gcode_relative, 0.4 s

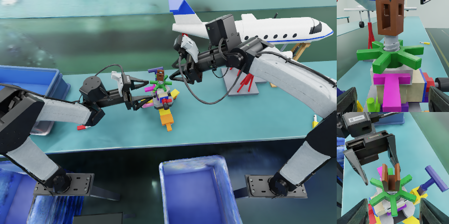R 325 -17 270, 11 85 -52, 99 -14 -1, 52. L 315 85 179, 28 -96 0, -96 -28 0, 71. Camera -85 -3 714, 49 1 -87, 1 -100 -1

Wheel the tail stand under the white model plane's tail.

T1 G91 G1 X0.2 Y0.4 Z-0.4 A-0.1 B0.1 C0.0 S52.8
T2 G91 G1 X0.0 Y0.0 Z-0.4 A0.0 B0.0 C0.0 S71.7
